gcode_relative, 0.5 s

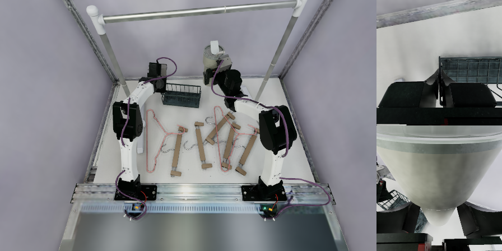R 573 -76 232, 92 40 4, 40 -92 0, 81. L 585 205 78, 68 -10 -72, -15 -99 -1, 5. Camera -109 21 864, 49 3 -87, 1 -100 -3

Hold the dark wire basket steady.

T1 G91 G1 X-9.2 Y70.5 Z12.4 A-0.3 B1.4 C5.6 S40.5
T2 G91 G1 X0.0 Y0.0 Z0.0 A0.0 B0.0 C0.0 S0.0
